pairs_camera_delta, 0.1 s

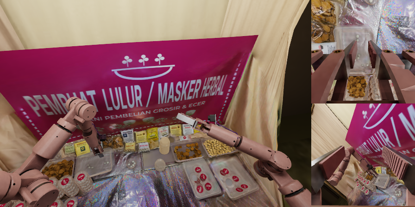R 90 45 543, -88 -39 28, 28 5 96, 68. L -280 253 760, 6 76 65, 30 61 -74, 21. Base. Camera 833, 0 -77 -63

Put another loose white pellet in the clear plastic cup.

R: position x=+0 y=+0 z=+0 grip=+1 | L: position x=+5 y=+17 z=+25 rotation rx=-0.9 ry=-0.4 rz=+0.5 grip=+2 | base forward=+0 left=+0 turn_left=+0.0
